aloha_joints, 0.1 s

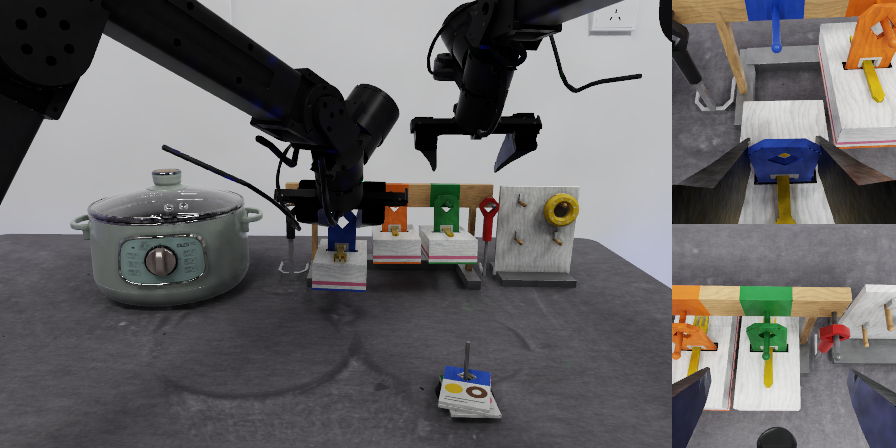R joints 18 114 108 -46 12 15, 508 -184 210, 64 -2 -77, -3 -100 0, 87. L joints -43 121 96 -21 -31 -27, 465 -4 133, 79 -2 -62, -4 -100 -2, 40. Camera -224 -15 309, 97 3 -25, 3 -100 0
[-0.751, 2.113, 1.667, -0.359, -0.545, -0.479, 0.46, 0.308, 1.993, 1.876, -0.795, 0.211, 0.256, 0.99]

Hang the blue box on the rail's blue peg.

[-0.722, 2.151, 1.735, -0.349, -0.536, -0.450, 0.00, 0.308, 1.993, 1.876, -0.795, 0.211, 0.256, 1.00]
